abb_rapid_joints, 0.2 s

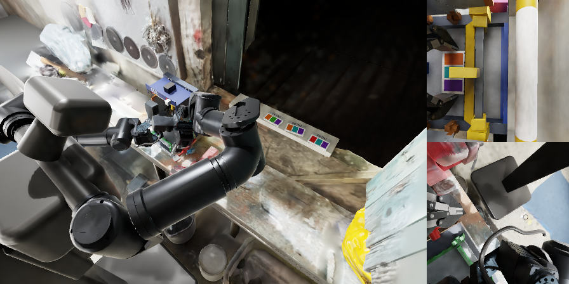R joints 78 -156 -60 -103 -34 3 58, 337 15 89, -34 22 -91, 53 85 1, 0. L joints -8 38 -43 -120 32 6 50, 500 134 133, 100 -1 -1, -1 -100 0, 70. Camera 12 -461 824, 48 41 -77, 65 -76 0
T_ROB_R: MoveAbsJ [77.7,-156.1,-60.5,-103.3,-33.9,3.0,57.9], vmax, fine, tool0;
T_ROB_R: g_MoveTo 0.0;
T_ROB_L: MoveAbsJ [-7.6,37.9,-42.8,-119.9,32.4,6.3,50.0], vmax, fine, tool0;
T_ROB_L: g_MoveTo 69.6;

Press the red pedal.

T_ROB_R: MoveAbsJ [76.7,-155.5,-61.1,-103.2,-34.2,2.5,58.4], vmax, fine, tool0;
T_ROB_L: g_MoveTo 54.3;
